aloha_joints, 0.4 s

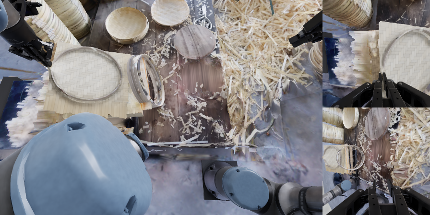R joints -112 -102 -77 -111 122 -35, 462 -429 418, -8 60 -80, 10 -79 -60, 31. L joints -50 -80 -103 -87 95 33, 393 437 376, -5 6 -100, 13 -99 -7, 7. Camera 68 6 821, 34 3 -94, 3 -100 -2
[-0.870, -1.400, -1.797, -1.515, 1.654, 0.569, 0.08, -1.956, -1.782, -1.348, -1.940, 2.123, -0.616, 0.36]

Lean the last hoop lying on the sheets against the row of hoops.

[-0.871, -1.397, -1.791, -1.519, 1.655, 0.568, 0.00, -1.956, -1.782, -1.348, -1.940, 2.123, -0.616, 0.36]
